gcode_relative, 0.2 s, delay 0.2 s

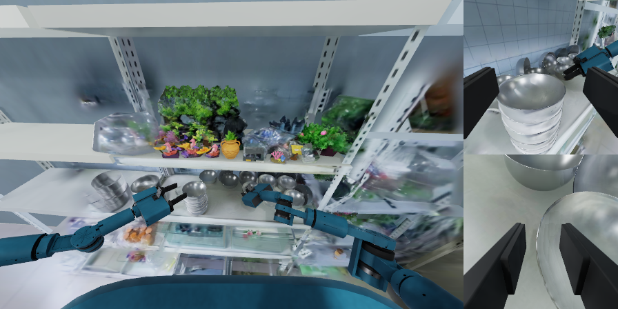R 606 -76 48, 62 45 -64, 66 -75 11, 28. L 471 230 222, 70 -70 -14, -70 -71 1, 72. Base. Camera 58 1 712, 81 0 -58, 1 -100 0

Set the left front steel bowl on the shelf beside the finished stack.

T1 G91 G1 X1.6 Y-0.2 Z1.9 A0.1 B0.0 C-0.1 S0.0
